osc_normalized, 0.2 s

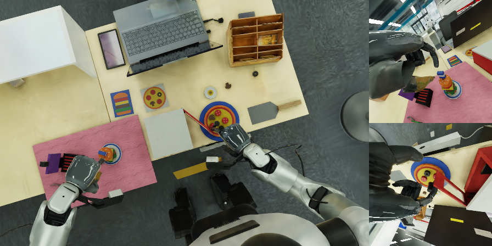R 309 -87 67, 18 30 -94, 94 22 25, 67, tips 23 95 132, 19 169 137, 2 107 74, -20 110 78, -39 109 74. L 358 348 198, 5 -1 -100, -84 54 -5, 29, tips 55 -112 115, 58 -147 129, 28 -105 68, 7 -114 72, -12 -119 68. Camera 348 44 1263, 6 -2 -100, -34 -94 0

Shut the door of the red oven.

[-0.081, 0.153, 0.003, -0.004, -0.005, 0.002, -0.60, 0.000, 0.000, 0.000, 0.000, 0.000, 0.000, 0.000, 0.000, 0.000, 0.000, 0.000, 0.000, 0.000, 0.000, 0.000, 0.000, 0.000, 0.000, 0.000, 0.000, 0.000, 0.31, 0.000, 0.000, 0.000, 0.000, 0.000, 0.000, 0.000, 0.000, 0.000, 0.000, 0.000, 0.000, 0.000, 0.000, 0.000]
